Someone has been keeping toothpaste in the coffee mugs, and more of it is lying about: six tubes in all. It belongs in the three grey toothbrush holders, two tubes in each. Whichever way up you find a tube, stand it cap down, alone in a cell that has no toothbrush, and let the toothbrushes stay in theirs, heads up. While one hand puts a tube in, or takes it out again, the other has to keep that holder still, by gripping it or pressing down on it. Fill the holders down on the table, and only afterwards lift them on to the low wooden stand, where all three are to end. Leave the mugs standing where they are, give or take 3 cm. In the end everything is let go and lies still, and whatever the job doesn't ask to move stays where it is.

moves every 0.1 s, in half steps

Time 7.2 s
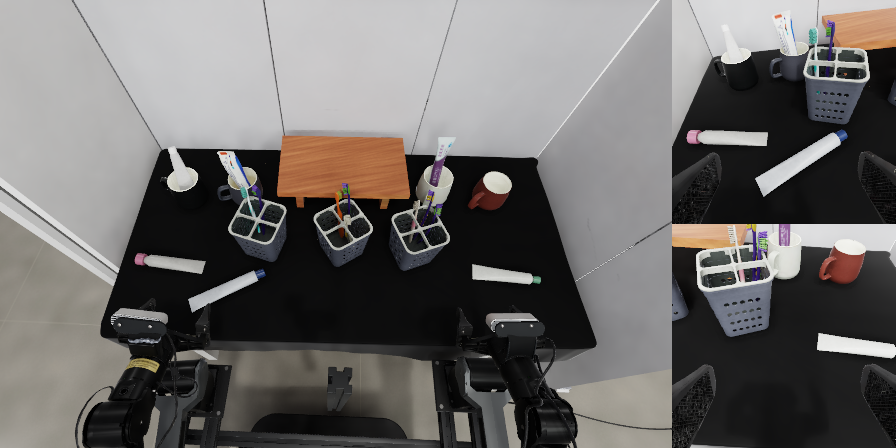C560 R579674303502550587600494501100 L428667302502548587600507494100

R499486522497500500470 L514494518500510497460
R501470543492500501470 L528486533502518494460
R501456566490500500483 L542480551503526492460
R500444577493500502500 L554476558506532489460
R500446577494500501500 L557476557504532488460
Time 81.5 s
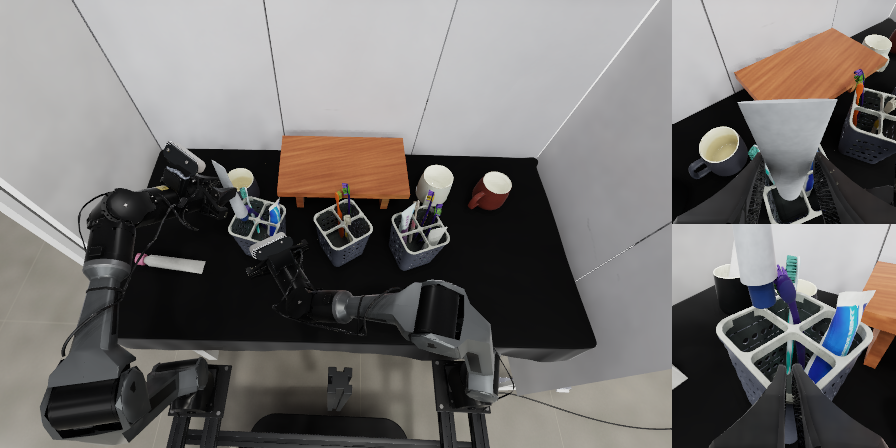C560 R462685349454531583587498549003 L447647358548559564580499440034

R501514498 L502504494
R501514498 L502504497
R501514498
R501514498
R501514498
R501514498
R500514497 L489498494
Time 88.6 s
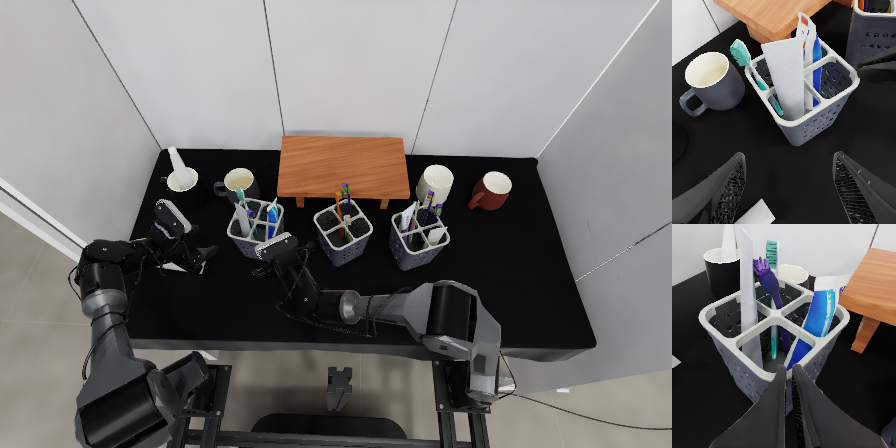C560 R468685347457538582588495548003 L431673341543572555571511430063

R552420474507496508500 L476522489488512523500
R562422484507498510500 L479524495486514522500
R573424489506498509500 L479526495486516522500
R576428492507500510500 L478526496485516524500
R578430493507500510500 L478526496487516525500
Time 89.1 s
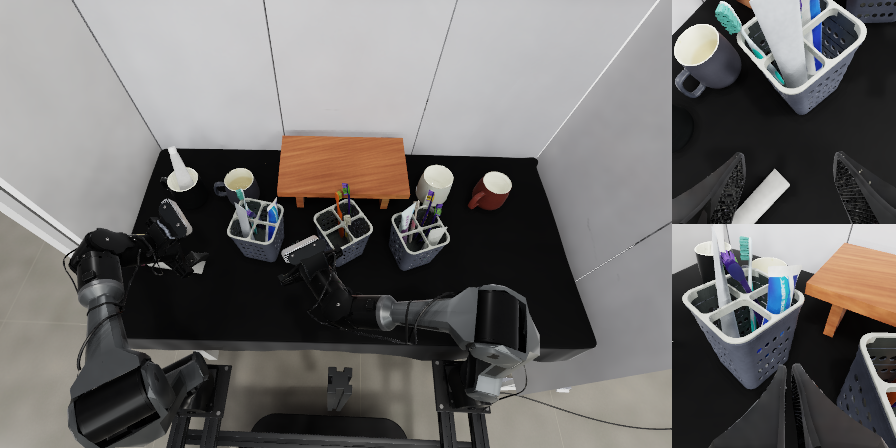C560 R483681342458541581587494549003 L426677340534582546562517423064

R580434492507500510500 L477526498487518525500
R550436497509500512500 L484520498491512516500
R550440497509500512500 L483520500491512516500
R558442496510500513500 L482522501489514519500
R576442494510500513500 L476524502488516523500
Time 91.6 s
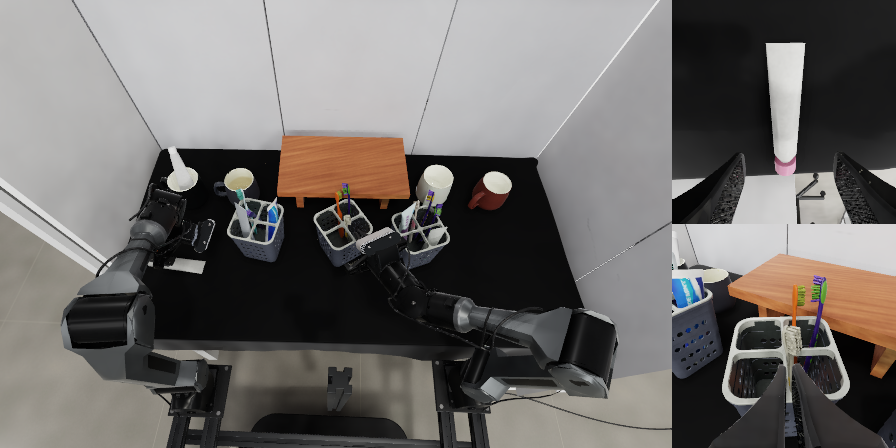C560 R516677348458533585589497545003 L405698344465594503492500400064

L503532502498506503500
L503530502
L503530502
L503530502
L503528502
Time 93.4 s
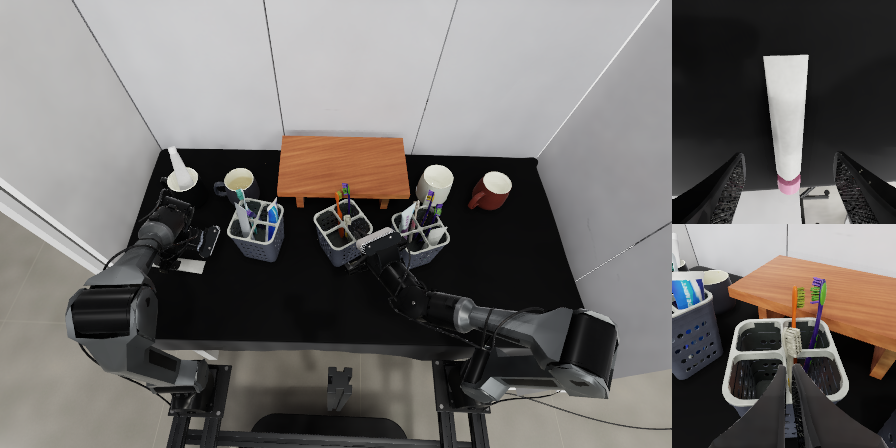C560 R516677348458533585589498545003 L405704345464593503489499401064

R486526522 L504546501
R486528522 L504544501500498500500
R491526516 L503540502
R496520512 L502534504
R499520512 L500534503
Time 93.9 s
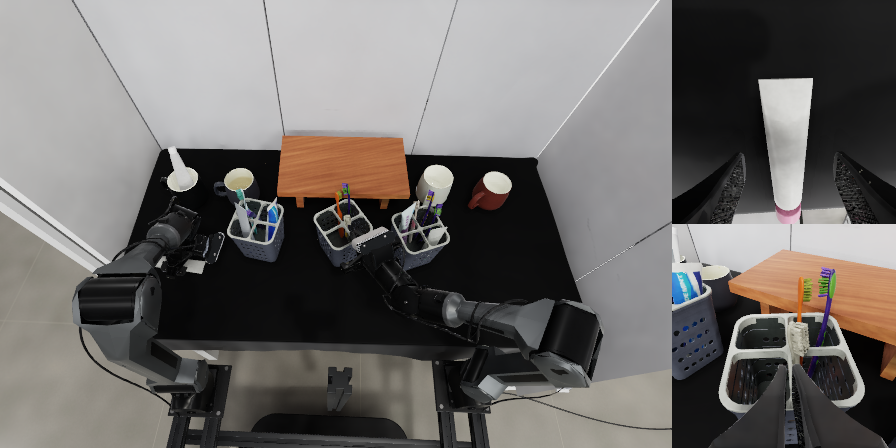C560 R513681350457533584589498546003 L406713344464593502490498400064

R502522507 L500530503
R505524504 L500524503
R505524504 L500520503
R503522502 L500516503
R503522502 L500512500
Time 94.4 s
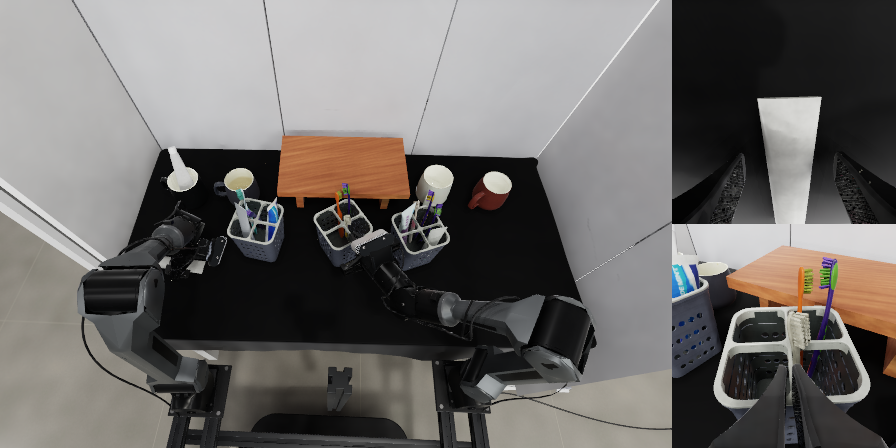C560 R513684351457533584589499546003 L406718345464593502490499400064

R505524504 L500512500
R503526502 L500512500
R503520502 L500510500
R503516502 L501508498
R503516502 L501508498
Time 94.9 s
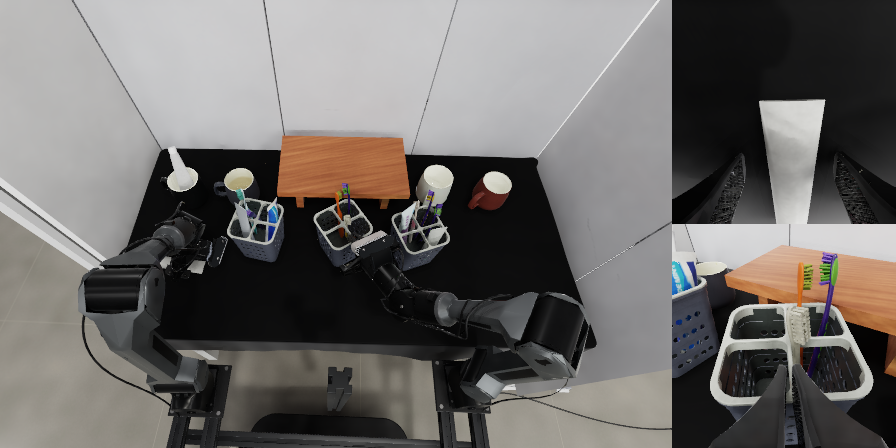C560 R513685351457532585589499546003 L406718345463593503490499400064

R504516501496502495500 L501508498
R504516501496502495500 L501508498498498499460
R504516501496502495500 L501508498498498499460
R504516501 L502508497498498499460
R503514500 L502508497500500497467
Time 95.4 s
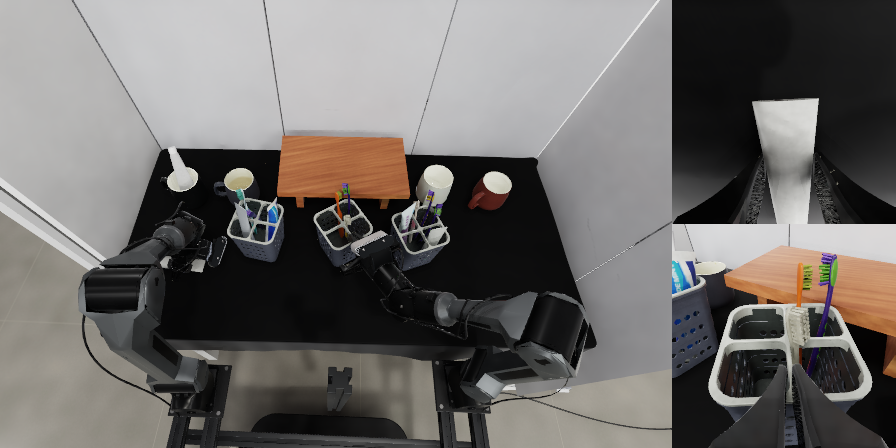C560 R513685351458531585589498545003 L406718345463593503490499400034

R503514500 L502508497500500497467
R503514500 L502508497500500497467
R501512498 L502508497
R501512498 L501508498
R501512498 L501508498
R501512498 L501506498
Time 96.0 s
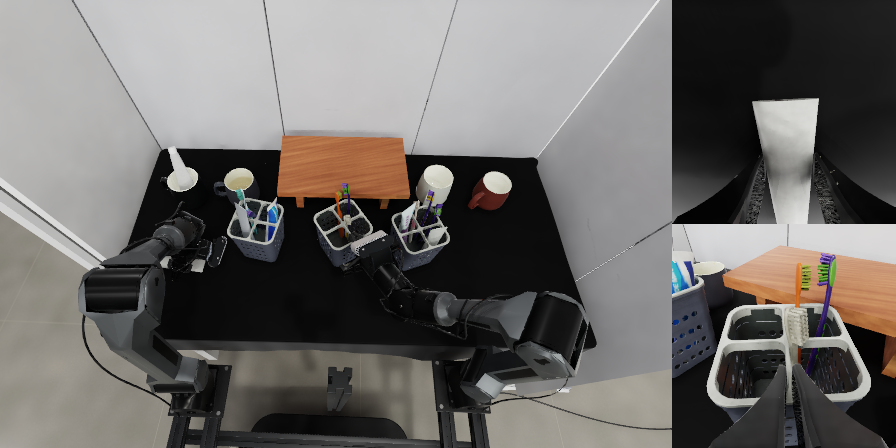C560 R514685351458531585589498545003 L406718345463593503490499401034

R501512498 L502508497
R501512498 L501508498
R501512498 L502508497
R501512498 L501508498
R501512498 L501484498
R501512498 L502462497
R501512498 L493428500502496494490
R501512498 L482396504506492492490
R501512498 L480384517517486483490
R501512498 L485388524525482476490
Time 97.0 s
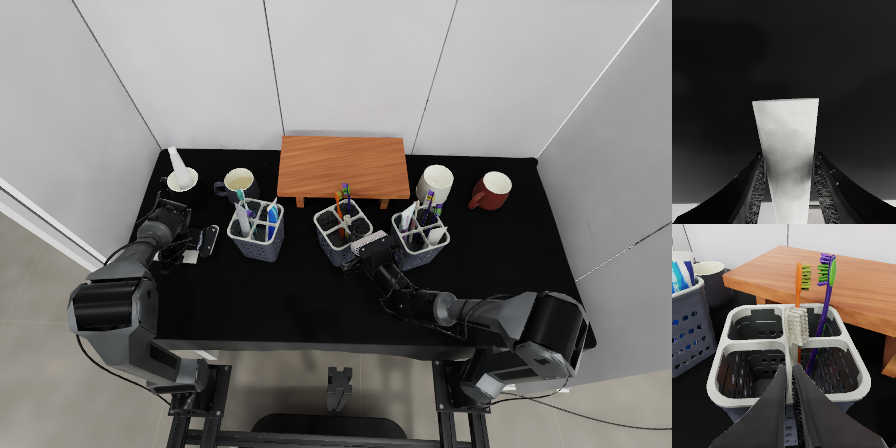C560 R514685351458531585589498545003 L404706347469595506494504400034

R501512498 L505398534531482468490
R501512498 L522404541535484466490
R501512498 L538406546538486466490
R501512498 L548406550538488466490
R501512498 L554404552538490466490
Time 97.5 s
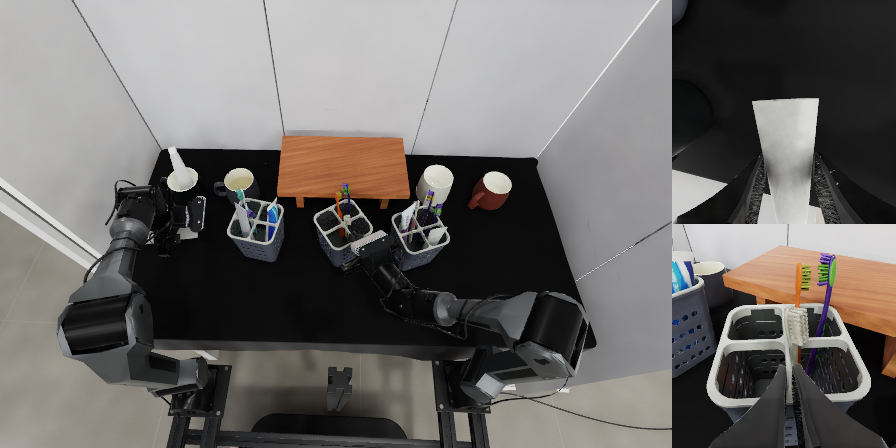C560 R514685351458531585589498545003 L409691356489597524509525404034

R501512498 L558402553539490464490
R501512498 L561402552539490464490
R501512498 L562400554542490464490
R501512498 L566396556542492464490
R501512498 L567392557545492463490
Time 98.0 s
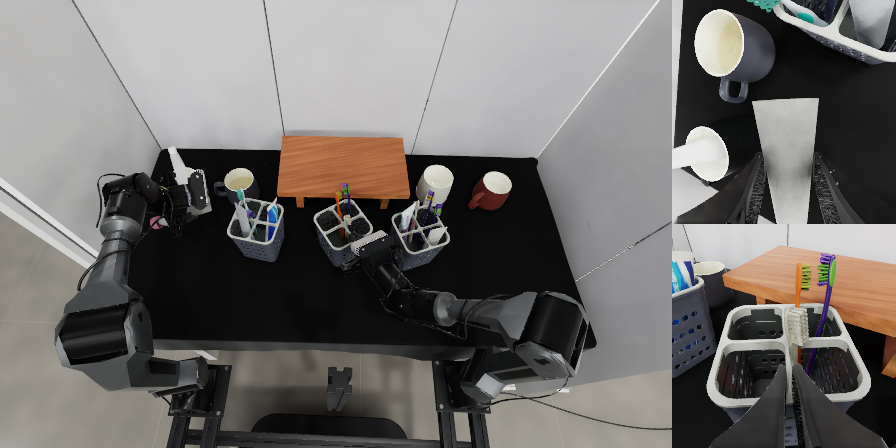C560 R514685351458531585589498545003 L420678365510590543524539411034

R501512498 L572388558546490462490
R501512498 L578388555544492461490
R501512498 L582388553544492461490
R501512498 L586388551544492458490
R501512498 L589390548542492457490
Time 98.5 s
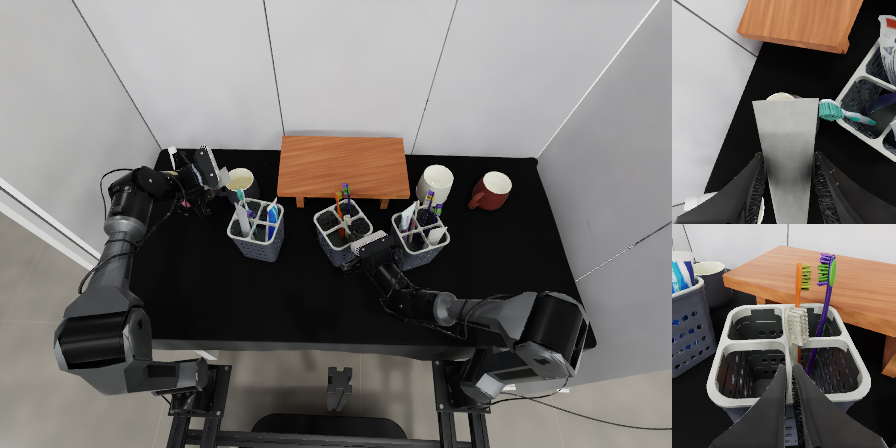C560 R514685351458531585589498545003 L435665375527574562541549423034

R501512498 L590390547542492457490
R501512498 L587398540539492457490
R501512498 L585406533535492459490
R501512498 L568422523528494466490
R501512498 L568428516525494466490
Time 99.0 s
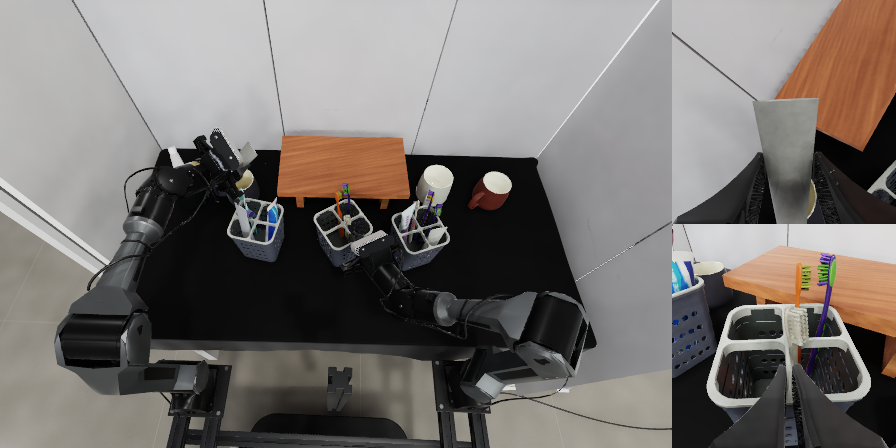C560 R514685351458531585589498545003 L452654383540553575556550435034

R501512498 L572432511525492463490
R501512498 L567436507522492467490
R501512498 L568438496519492467490
R501512498 L571436485516492465490
R501512498 L567440480513492465490
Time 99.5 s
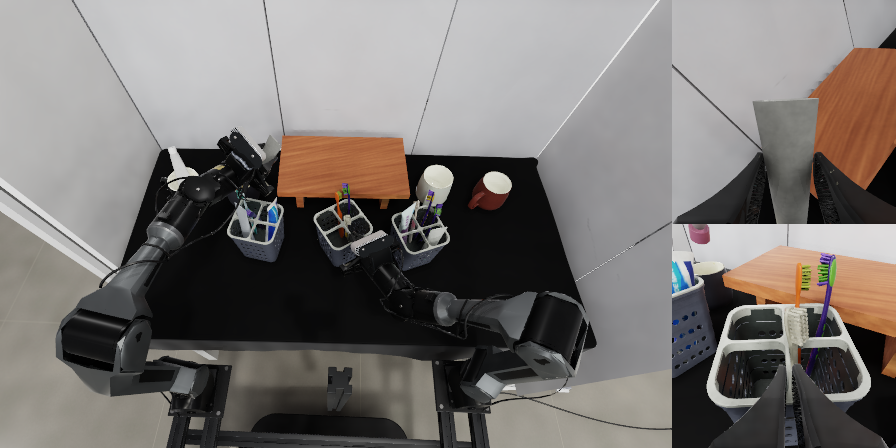C560 R514685351458531585589498545003 L467650383546538580569542441034

R501512498 L567434467512490464490
R501512498 L563432459510490463490
R501512498 L564430453509490462490
R501512498 L561432448504490461490
R501512498 L559434444500490463490
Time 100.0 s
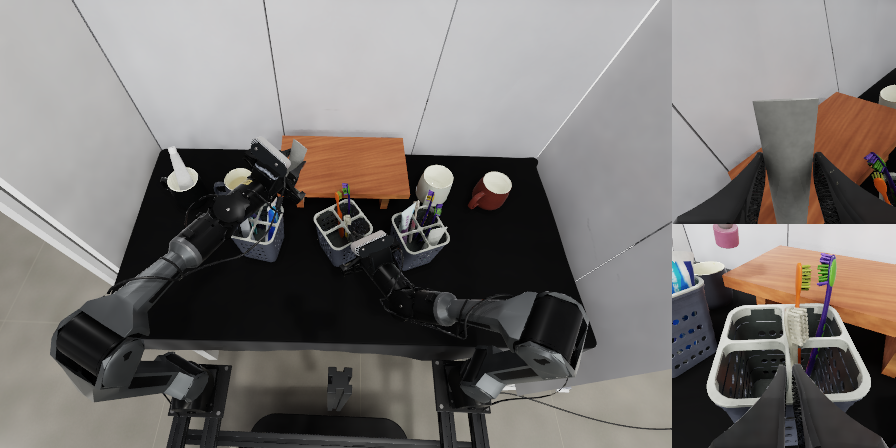C560 R514685351458531585589498545003 L483645375548527583579527445034

R501512498 L557436440497490463490
R501512498 L536444455497492473490
R501512498 L535458456493494475490
R501512498 L546462454491498476490
R501512498 L557462450490500473490
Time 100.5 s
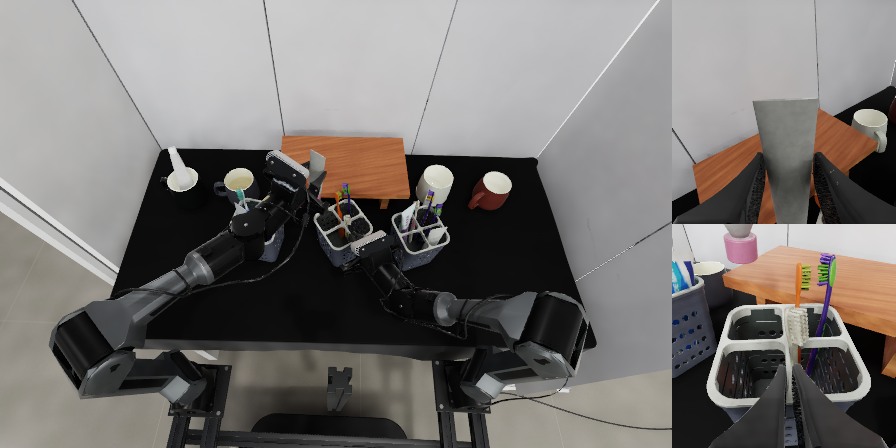C560 R514685351458531585589498545003 L494644366548527584585511448034

R501512498 L545462459492500477490
R501512498 L525480476495500484490
R501512498 L509494492498500489490
R501512498 L502502497499500492490
R501512498 L502504497
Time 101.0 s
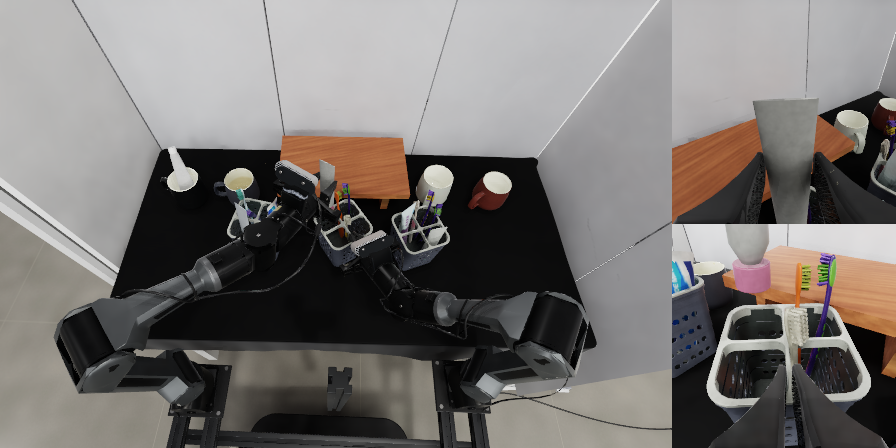C560 R514685351458531585589498545003 L498648363548529583586502449034

R501512498 L505498496502504497490
R501512498 L505492496502504497490
R501512498 L504486495504504495490
R501512498 L504486495504504495490
R501512498 L505488496505504494490
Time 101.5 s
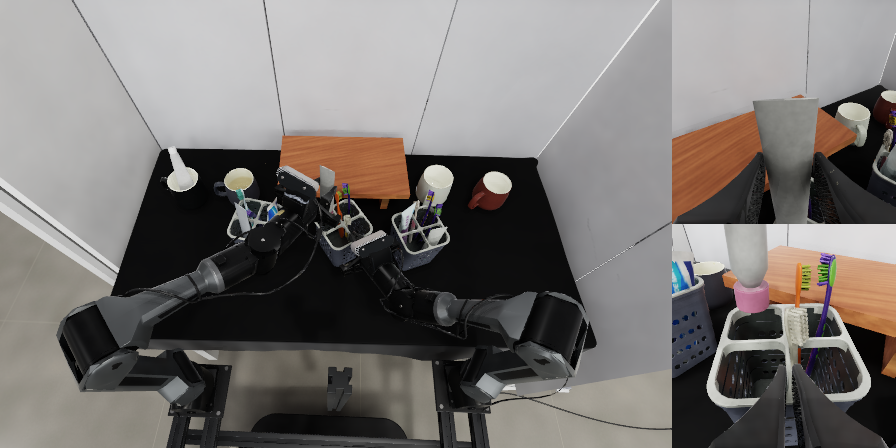C560 R514685351458531585589498545003 L498652362548531582586502449034

R501512498 L505488496505504494490
R501512498 L505486496505504494490
R501512498 L505480496504504495490
R501512498 L505476496504504495490
R501512498 L505474496504504495490
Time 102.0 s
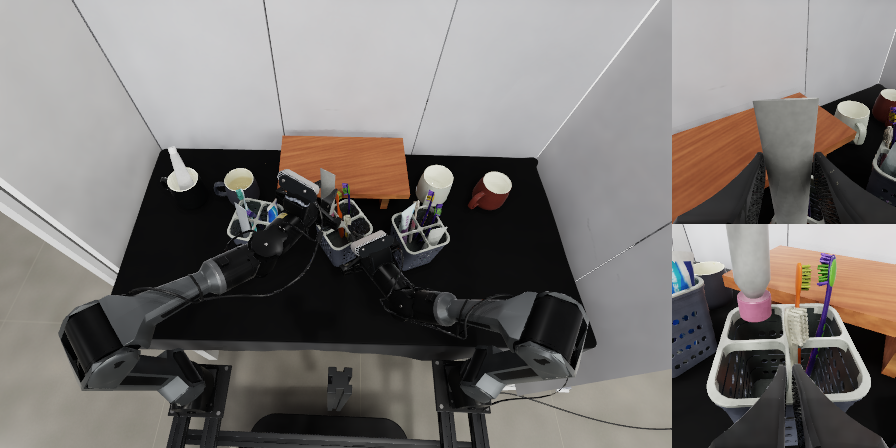C560 R514685351458531585589498545003 L498654362548531582586502449034

R501512498 L505472496504504495490
R501512498 L505472496504504495490
R501512498 L505472496504504495490
R501512498 L504474498505502494490
R501512498 L501476498504502495490
R501512498 L498480499
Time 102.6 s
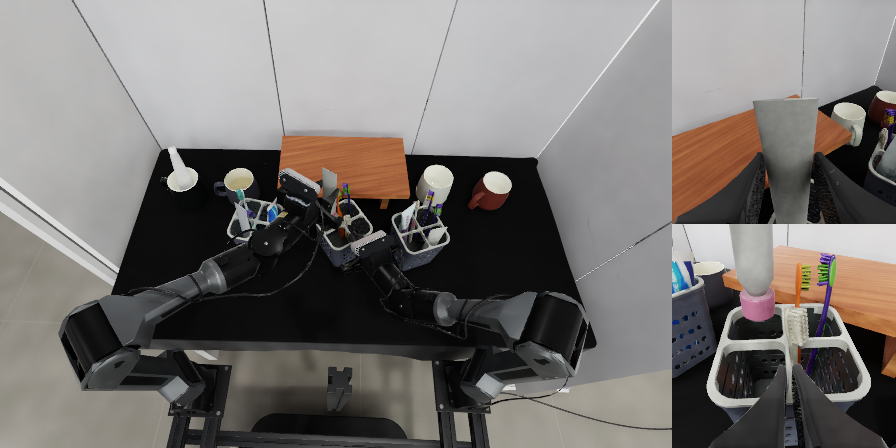C560 R514685351458531585589498545003 L499652362550530581585501448034

R501512498 L498484499
R501512498 L497490500
R501512498 L496498502
R501512498
R501512498
R501512498 L498514499500500503490
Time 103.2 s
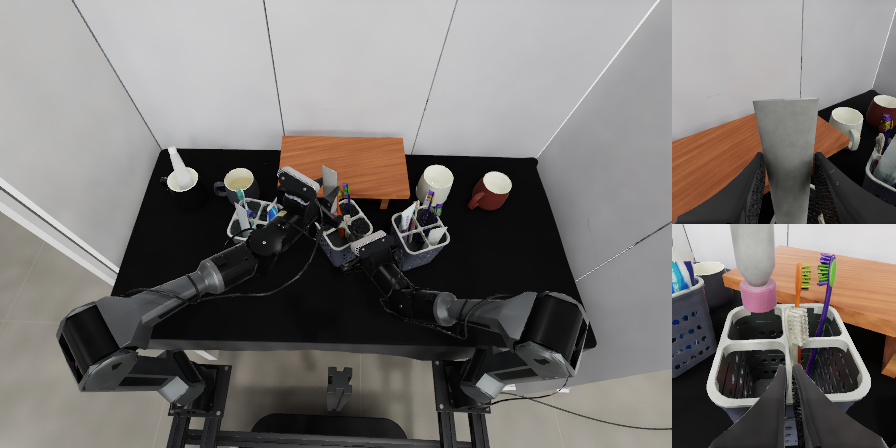C560 R514685351458531585589498545003 L499650362551528581585501447034

R501512498 L497528498501500506490
R501512498 L495540496500500507490
R501512498 L495548496500500507490
R501512498 L494550501
R501512498 L496552505500498500490
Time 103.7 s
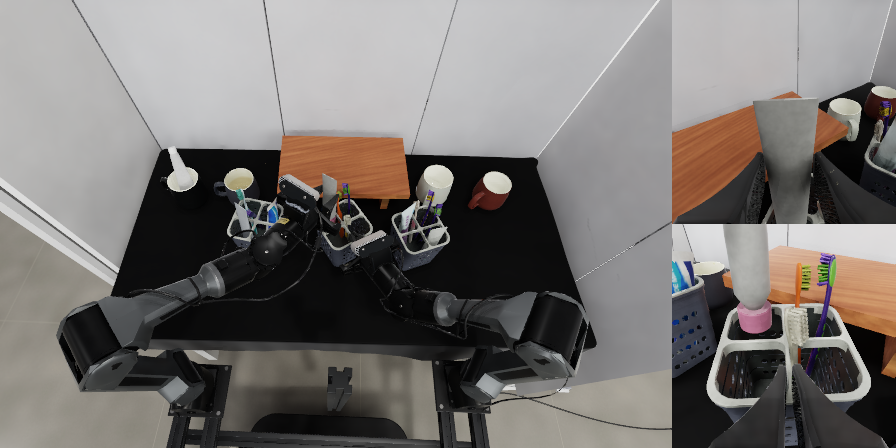C560 R514685351458531585589498545003 L499656360552529580584502445034

R501512498 L495562506
R501512498 L494570508500496497490
R501512498 L494576508501496496490
R501512498 L494576508
R501512498 L495554506
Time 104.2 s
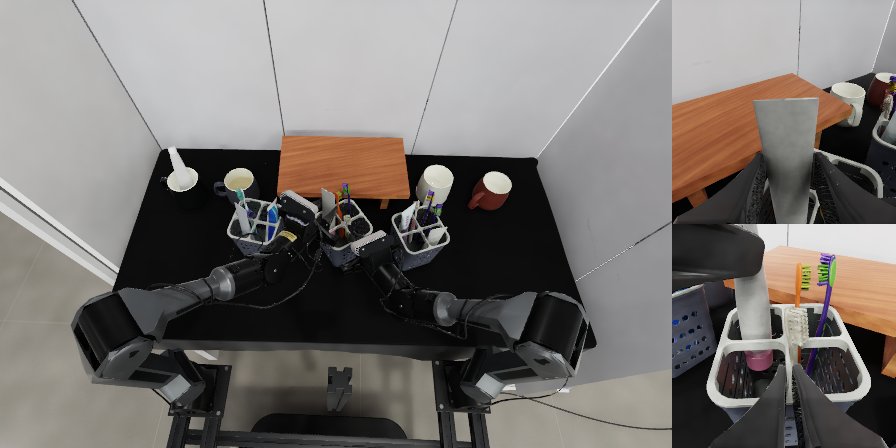C560 R514685351458531585589498545003 L498670360552530580584499446034

R501512498 L498544506502498497490
R501512498 L498538506504498495490
R501512498 L498538506504498495490
R501512498 L498538503
R501512498 L498532503
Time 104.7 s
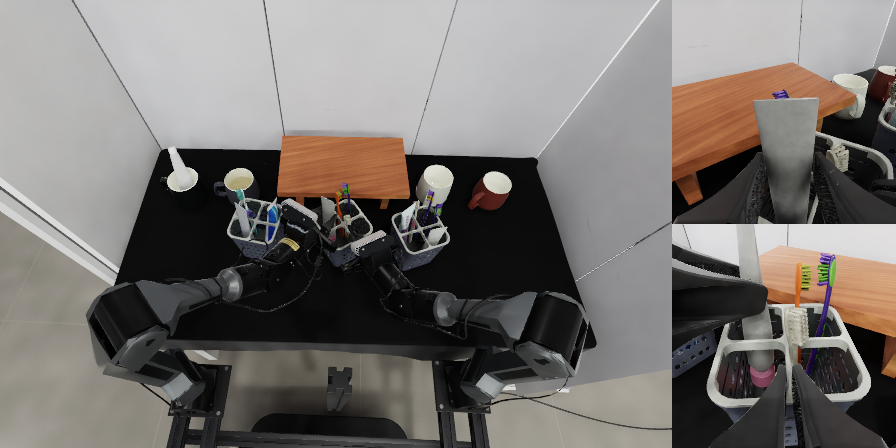C560 R514685351458531585589498545003 L498677361552530580584497446034

R501512498 L498526503
R501512498 L498518503
R501512498 L498516503
R501512498 L498518503
R501512498 L499522502
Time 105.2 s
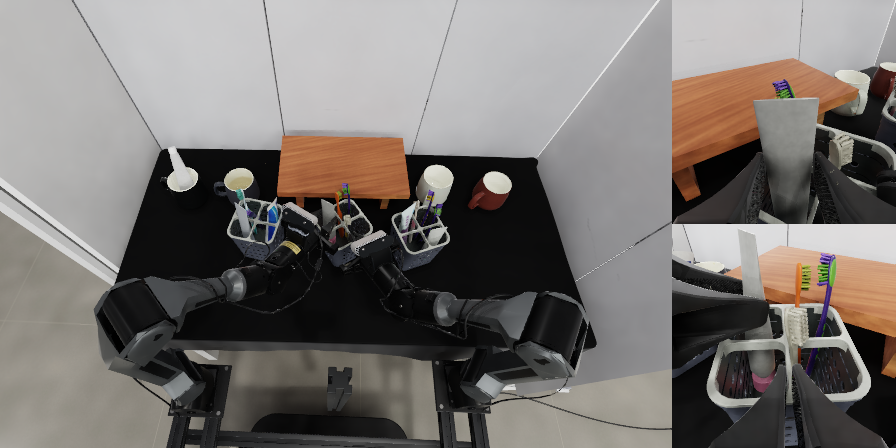C560 R514685351458531585589498545003 L498680361552529580584497446034

R501512498 L499522502
R501512498 L499516502
R501512498 L498510503
R501512498 L496506502
R501512498 L496506502
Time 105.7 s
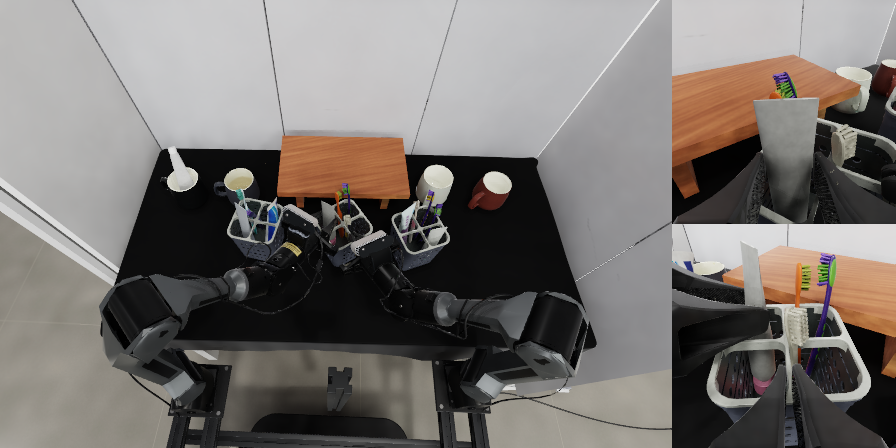C560 R514685351458531585589498545003 L498682361552530580584497446034

R501512498 L497506500
R501512498 L497506500
R501512498 L499504502
R501512498
R501512498
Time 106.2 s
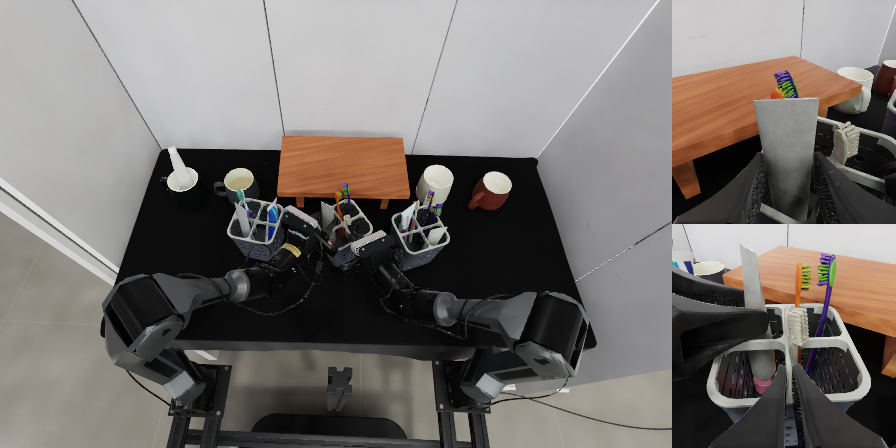C560 R514685351458531585589498545003 L498682361552528581585498447034

R501512498
R501512498
R501512498 L500502500498500499508
R501512498
R501512498 L500500500500500500514
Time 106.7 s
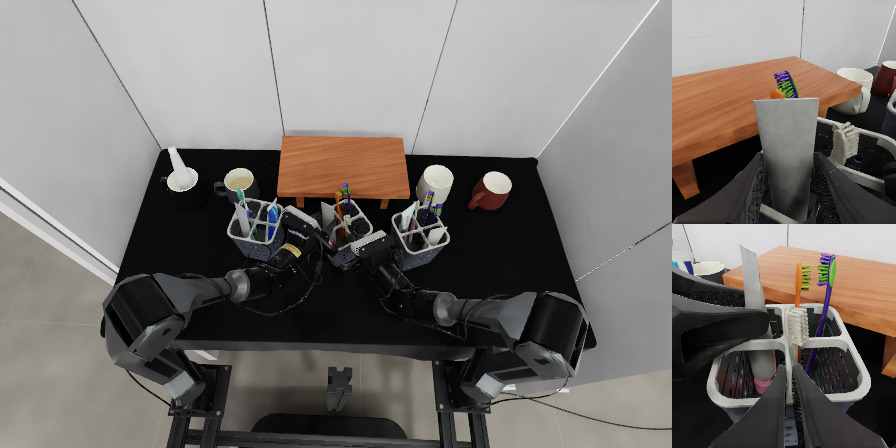C560 R514685351458531585589498545003 L498682361552528581585497447036

R501512498
R501512498 L500502500500500500496
R501512498 L500506497499500502489
R501512498 L500504497
R501512498 L498504499
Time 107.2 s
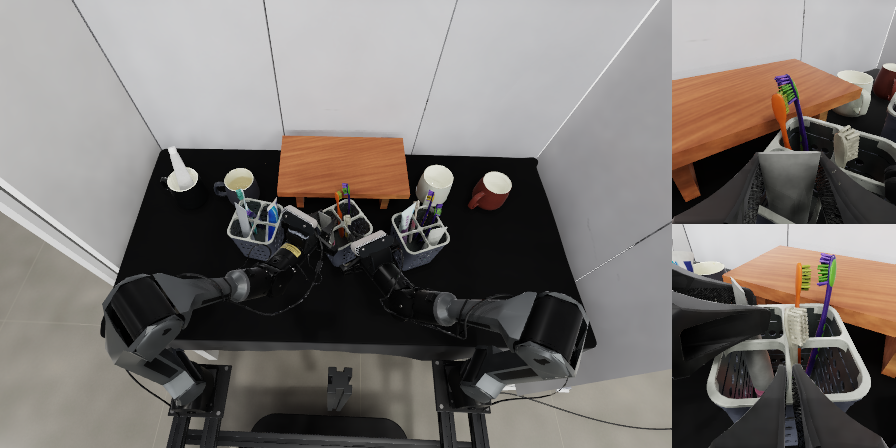C560 R514685351458531585589498545003 L498682361552527581585497447036

R501512498 L498504499497500500511
R501512498 L498506499497500500511
R501512498 L487496478497500500506
R501512498 L475484457
R501512498 L457454443
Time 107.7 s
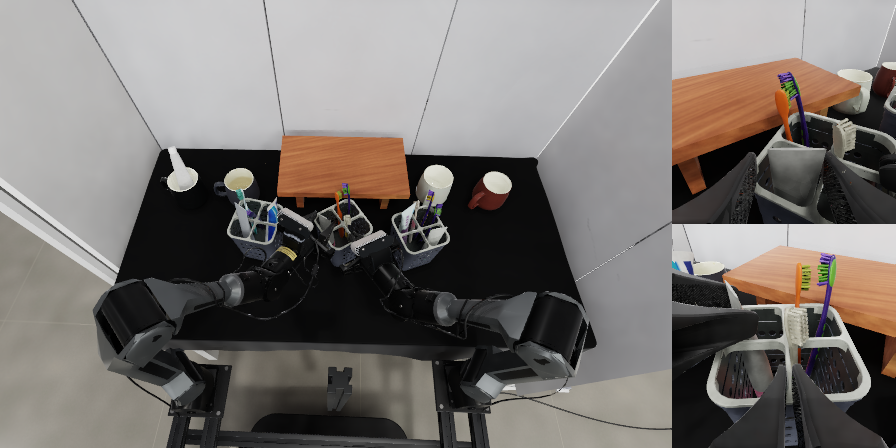C560 R514685351458531585589498545003 L495680358551527581585498447046

R501512498 L450430440
R501512498 L436414472500496497500
R501512498 L426412505500494497500
R501512498 L417420538497488498513
R501512498 L416418557495486496513
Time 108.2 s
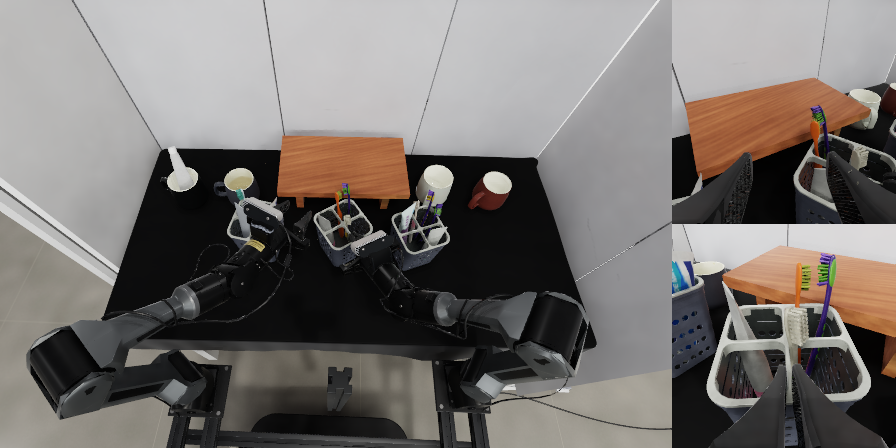C560 R514685351458531585589498545003 L480663357547527584588495453056

R501512498 L424436556496486499507
R501512498 L430452550494486501500
R501512498 L434466546493486502500
R501512498 L432478544492484501500
R501512498 L428486544492482501500
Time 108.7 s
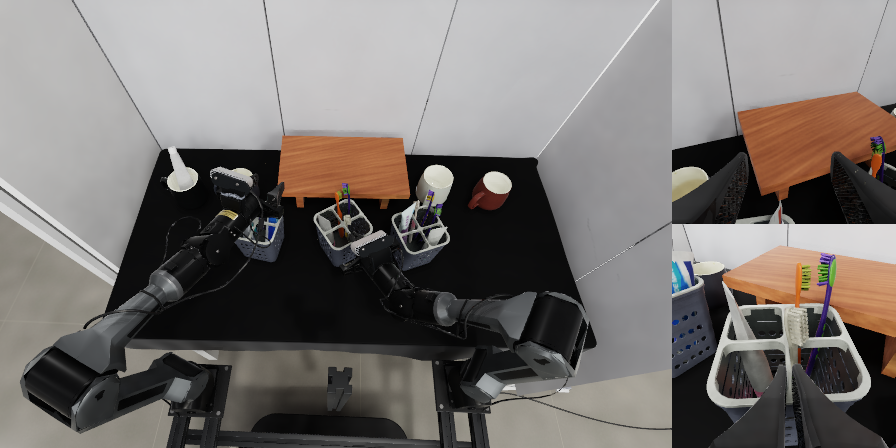C560 R514685351458531585589498545003 L464655368535530588593493465059

R501512498 L426494542489482502500
R501512498 L426506542486480502500
R501512498 L426514542485480504500
R501512498 L426518540485478504500
R501512498 L425520537483478503500
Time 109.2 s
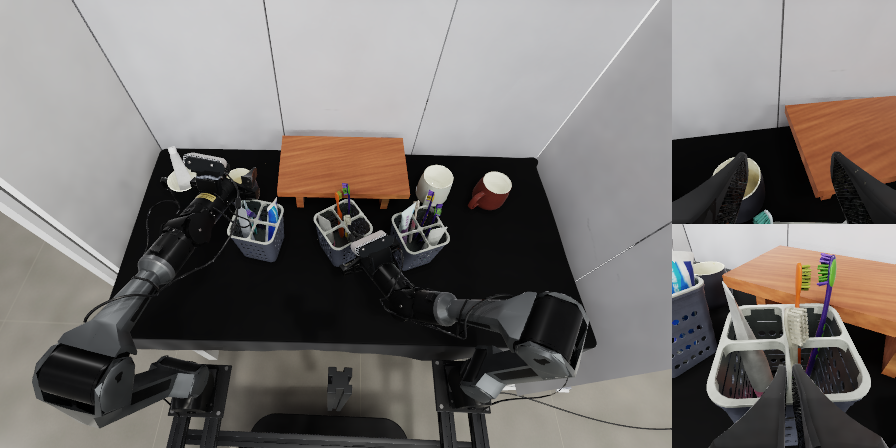C560 R514685351458531585589498545003 L448657377521538590598493480059

R501512498 L424522536483476503500
R501512498 L422524535483476503500
R501512498 L421526533485474504500
R501512498 L419526532485476504500
R501512498 L417526531485474504500
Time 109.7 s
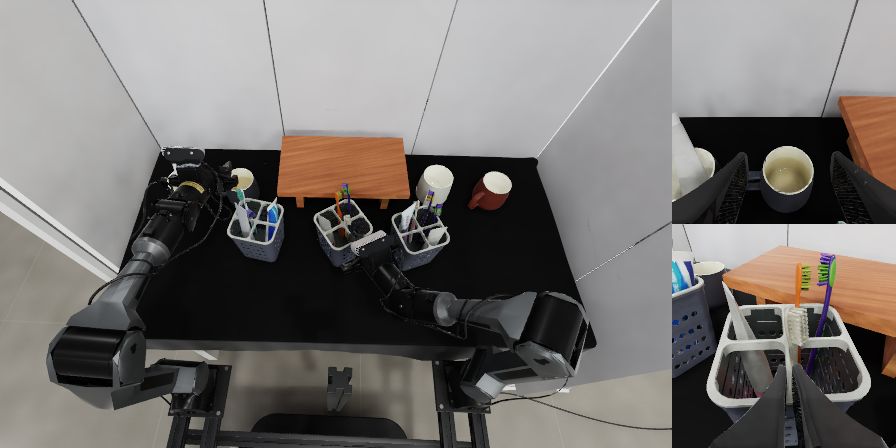C560 R514685351458531585589498545003 L431662383505548588600494498059

R501512498 L419528529485476504500
R501512498 L417530528486476502500
R501512498 L417530528486476502500
R501512498 L417532528486476502500
R501512498 L418534527488476503500
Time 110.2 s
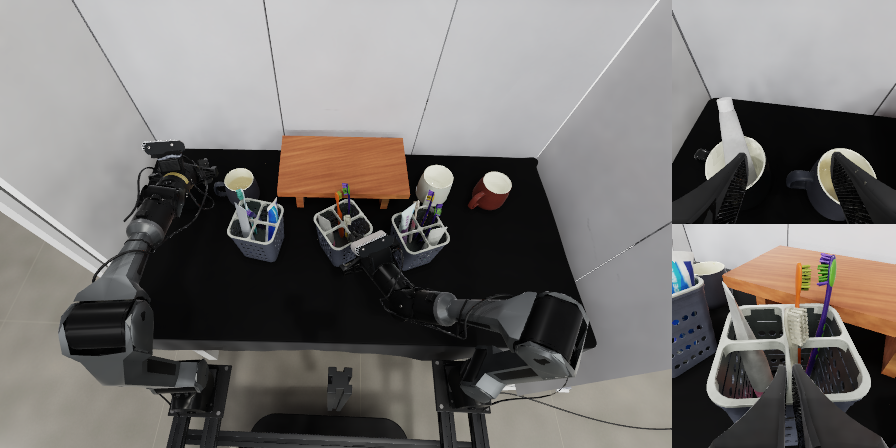C560 R514685351458531585589498545003 L414669389489556582599497515059

R501512498 L418534527488476503500
R501512498 L444522518492482501500
R501512498 L453522520493486502500
R501512498 L457522521496488502500
R501512498 L459524522496488502500
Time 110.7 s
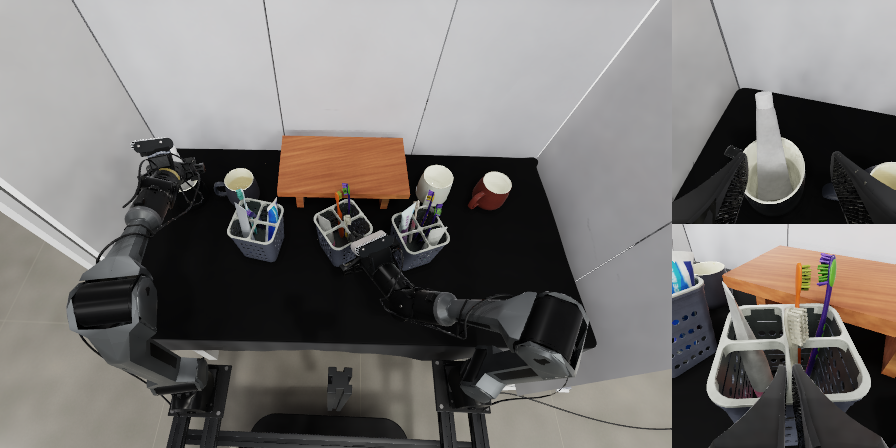C560 R514685351458531585589498545003 L403675393479560577597500526059

R501512498 L461522519496488502500
R501512498 L471512516497492500500
R501512498 L481510516
R501512498 L486510515
R501512498 L491510516
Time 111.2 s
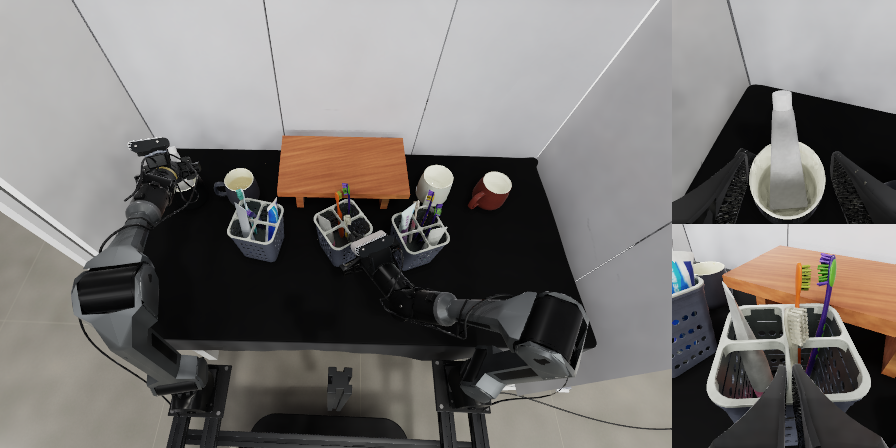C560 R514685351458531585589498545003 L399679396476562575595501530059

R501512498 L493508517
R501512498 L493506517
R501512498 L494506518
R501512498 L494502518
R501512498 L496498515
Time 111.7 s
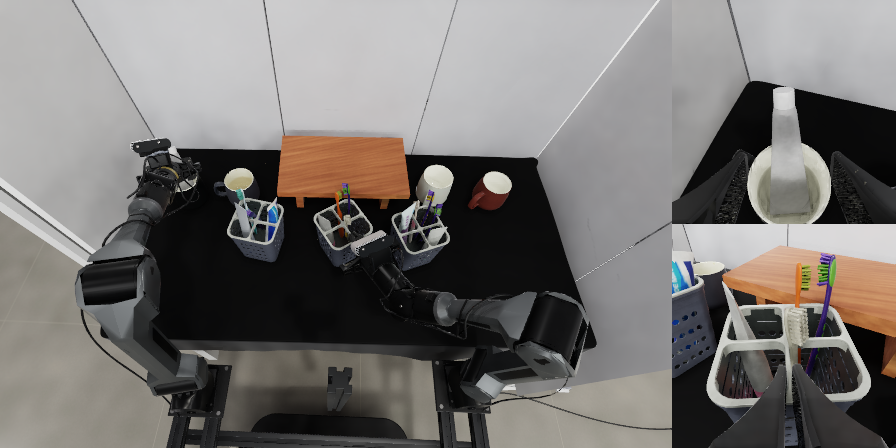C560 R514685351458531585589498545003 L398682398476563574595501530059

R501512498 L497494510
R501512498 L498492509
R501512498 L500490507
R501512498 L500490507
R501512498 L498492506
R501512498 L498494506
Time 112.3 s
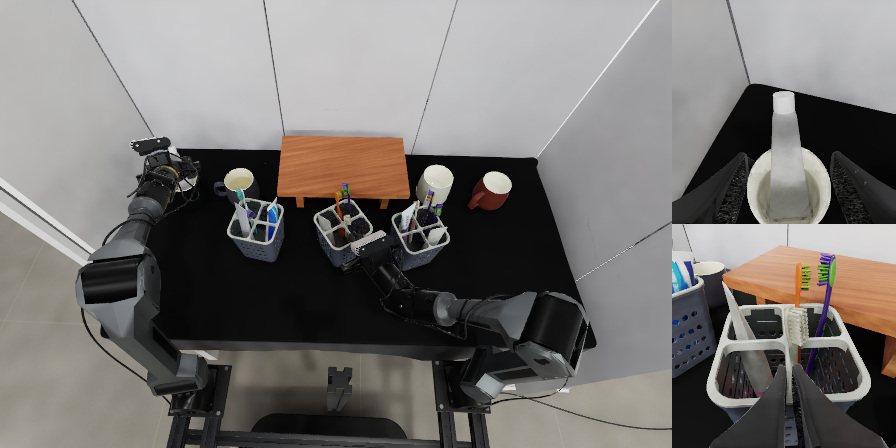C560 R514685351458531585589498545003 L398682398476562575595501530059

R501512498 L499496504
R501512498
R501512498
R501512498
R501512498
R501512498 L494520511500496500500
R501512498 L489536522501494498500
